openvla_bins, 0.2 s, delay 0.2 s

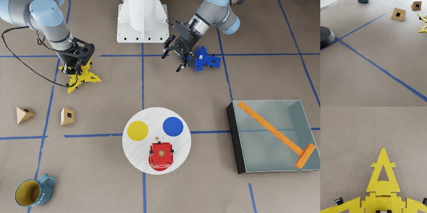R -344 -149 872, -5 41 91, -32 86 -41, 12. L 41 -178 887, -56 71 42, -67 -69 27, 88. Camera 819, 5 -41 -91

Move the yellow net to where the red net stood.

166 137 126 127 136 144 1 128 128 128 128 128 128 255
